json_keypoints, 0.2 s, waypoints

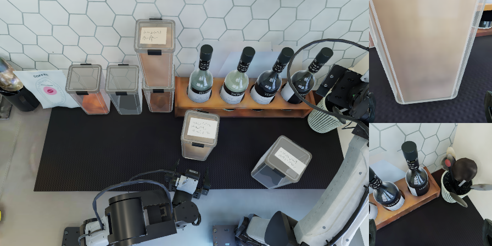R 299 -399 420, 66 -37 -65, -49 -87 0, 98. L 214 -67 52, 94 -30 -17, -30 -95 2, 98. Camera 5 -6 881, 41 -4 -91, -1 -100 4
{"right": {"points": [220.0, -354.2, 498.3, 327.8, -347.6, 419.5, 270.2, -450.2, 420.1]}, "left": {"points": [101.6, -31.5, 72.1, 197.0, -123.3, 53.1, 232.0, -10.6, 50.9]}}

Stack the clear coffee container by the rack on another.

{"right": {"points": [219.5, -353.4, 499.6, 327.8, -347.3, 421.4, 269.8, -450.2, 422.2]}, "left": {"points": [107.5, -33.1, 63.9, 203.4, -123.6, 41.8, 237.5, -10.4, 42.2]}}
